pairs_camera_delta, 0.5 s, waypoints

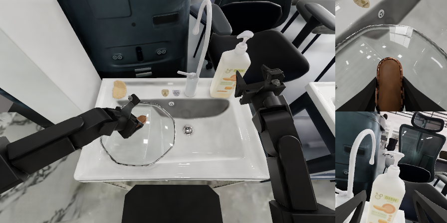R 254 -122 457, -10 -89 44, 97 -19 -17, 71. L -115 43 576, 47 9 88, 70 57 -43, 36. Base. Camera 568, 0 -51 -86

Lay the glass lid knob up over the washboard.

R: position x=-1 y=-37 z=+8 rotation rx=-15.9 ry=-2.9 rz=+19.4 grip=+1 | L: position x=-2 y=+14 z=+30 rotation rx=-0.4 ry=-0.8 rz=-1.3 grip=-36 | base forward=+0 left=+0 turn_left=+0.0
